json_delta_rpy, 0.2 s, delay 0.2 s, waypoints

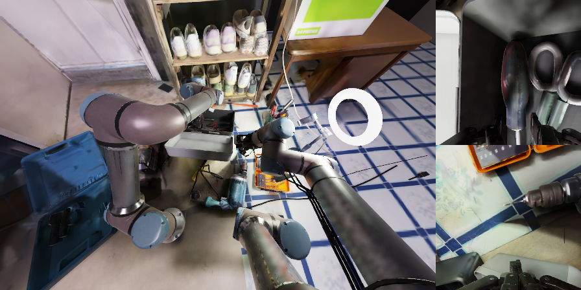R 397 -94 153, 22 36 -91, -90 42 -5, 0. L 594 166 54, -47 4 -88, 88 -6 -47, 40. Camera 77 -3 770, 47 5 -88, 5 -100 -3

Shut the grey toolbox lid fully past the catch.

{"right": {"position": {"x": 0.2, "y": -0.1, "z": 0.3}, "rotation": {"roll": -0.2, "pitch": 0.3, "yaw": 0.0}}, "left": {"position": {"x": 0.2, "y": -1.0, "z": 19.5}, "rotation": {"roll": -0.1, "pitch": 0.0, "yaw": -0.4}, "grip": 0.43}}
